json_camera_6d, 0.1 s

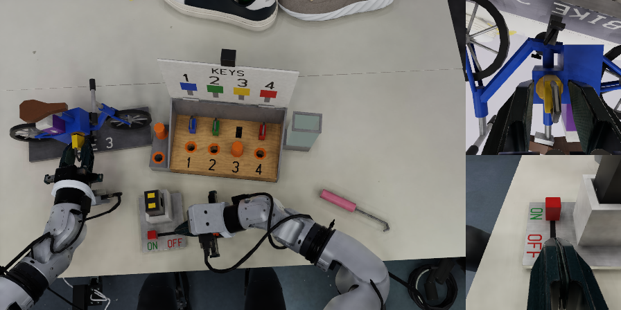R -99 143 793, -90 25 36, -16 -95 27, 0. L -290 -17 796, -6 -83 55, -96 20 20, 28. Camera 835, 0 -27 -96
{"right": {"position": [-0.099, 0.143, 0.793], "rotation": [-0.411, -0.181, -0.893, -0.160, -0.950, 0.267], "gripper": 0.000}, "left": {"position": [-0.290, -0.017, 0.796], "rotation": [0.277, 0.518, 0.809, -0.959, 0.201, 0.200], "gripper": 0.028}}

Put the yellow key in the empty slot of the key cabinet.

{"right": {"position": [-0.099, 0.143, 0.793], "rotation": [-0.411, -0.181, -0.893, -0.160, -0.950, 0.267], "gripper": 0.000}, "left": {"position": [-0.290, -0.020, 0.793], "rotation": [0.287, 0.506, 0.813, -0.956, 0.201, 0.213], "gripper": 0.030}}
